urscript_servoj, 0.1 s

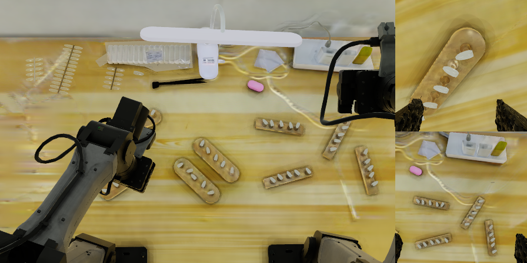R joints -13 77 96 -82 -5 -12, 278 -271 308, 46 0 -89, 1 -100 0, 94. L joints -19 76 46 -60 0 2, 183 166 63, -2 0 -100, -36 -93 1, 61. Camera 1 22 967, 30 0 -96, -1 -100 0
servoj([-0.2186, 1.3385, 1.6718, -1.4341, -0.0936, -0.2040]) # right
rq_move(0) # right
servoj([-0.3295, 1.3290, 0.7943, -1.0514, 0.0081, 0.0327]) # left
rq_move(90) # left

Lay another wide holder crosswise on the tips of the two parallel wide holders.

servoj([-0.2780, 1.2912, 0.7833, -1.0704, -0.0004, 0.3159]) # left
rq_move(87) # left
